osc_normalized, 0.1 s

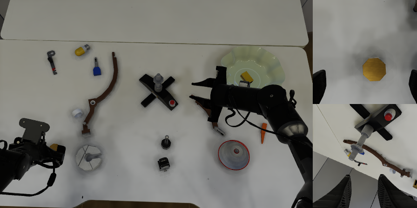R 430 -101 186, 37 69 -63, -89 7 -45, 27. L 258 324 75, 37 7 -93, -9 -99 -11, 91. Camera 106 -16 863, 38 3 -93, 9 -100 0

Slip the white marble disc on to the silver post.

[0.000, 0.000, 0.000, 0.000, 0.000, 0.000, 0.43, -0.019, -0.034, -0.007, 0.004, -0.069, -0.067, -0.99]
